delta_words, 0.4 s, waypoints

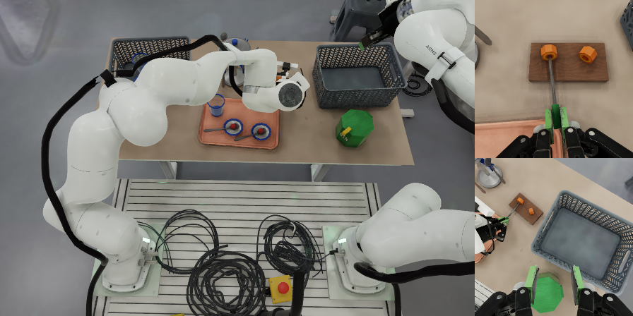R 401 701 740, -22 90 39, 87 0 49, 40. L 168 1004 763, 5 81 58, 100 -1 -6, 9. Camera 1047, 1 89 45, 100 -1 0

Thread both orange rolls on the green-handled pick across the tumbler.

R right 0 tipnear 1 close 1 L right 2 down 5 away 28 ccw 1 close 9
